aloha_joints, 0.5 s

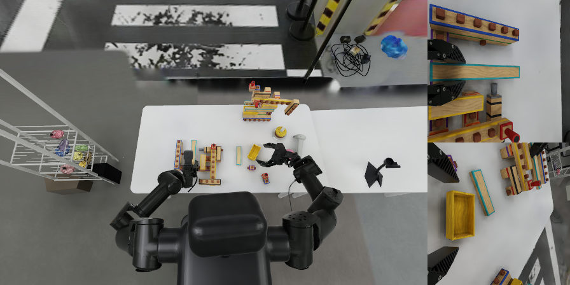R joints -29 -45 54 -53 -34 -15 43, 480 -256 53, 40 70 -59, 87 -50 -1, 106. L joints -10 38 -40 -108 70 35 53, 423 154 62, 59 -2 -81, -5 -100 0, 31. Camera 47 22 1337, 37 0 -93, -2 -100 -1
[-0.181, 0.658, -0.703, -1.890, 1.227, 0.614, 0.918, 0.29, -0.508, -0.786, 0.938, -0.933, -0.586, -0.263, 0.759, 1.00]

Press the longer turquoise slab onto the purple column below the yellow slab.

[-0.178, 0.659, -0.704, -1.890, 1.225, 0.611, 0.912, 0.00, -0.527, -0.742, 0.944, -0.878, -0.571, -0.276, 0.763, 1.00]
